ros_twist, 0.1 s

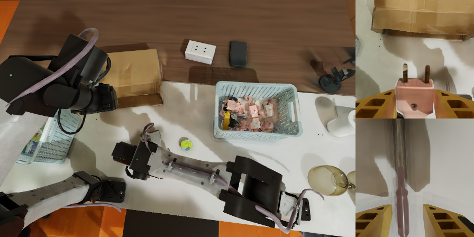R 120 93 28, 14 -3 -99, 35 -93 8, 30. L 243 241 248, 32 9 -94, 24 -97 -2, 32. Camera 53 0 719, 31 6 -95, 8 -100 -4

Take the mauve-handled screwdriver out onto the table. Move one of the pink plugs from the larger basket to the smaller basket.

right_twist: {linear: {x: -0.008, y: 0.010, z: 0.074}, angular: {x: 0.08, y: -0.03, z: -0.01}}
right_gripper: {position: 0.031}
left_twist: {linear: {x: 0.008, y: -0.060, z: -0.006}, angular: {x: 0.02, y: -0.05, z: -0.19}}
left_gripper: {position: 0.000}
